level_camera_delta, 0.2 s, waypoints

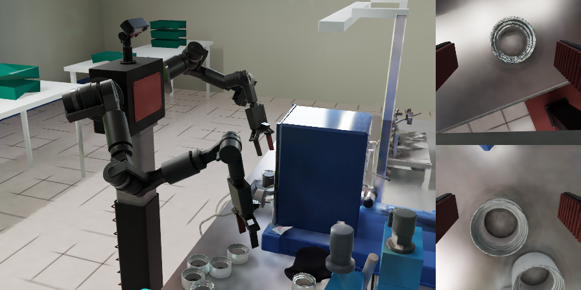R 102 812 1321, 17 98 7, 36 1 -93, 86. L 220 759 1976, 26 94 -22, -66 0 -75, 83. Camera 882, 0 34 94, 100 0 0

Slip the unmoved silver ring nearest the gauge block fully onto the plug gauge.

R468501499498507501500 L500500500500500500502
